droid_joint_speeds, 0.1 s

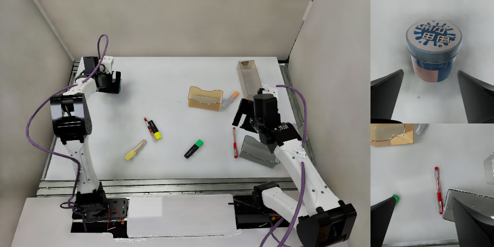R joints 14 55 50 -37 11 27, 273 -254 197, 76 -1 -65, -20 -95 -22, 82. L joints 4 128 96 -16 11 11, 556 331 53, 67 -13 -73, -18 -98 1, 80. Camera -179 -1 951, 51 -2 -86, -3 -100 1

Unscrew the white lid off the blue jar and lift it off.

[0.00, 0.00, 0.00, 0.00, 0.00, 0.00, 0.00, 0.00, 0.12, 0.05, 0.02, 0.00, 0.00, 0.01]
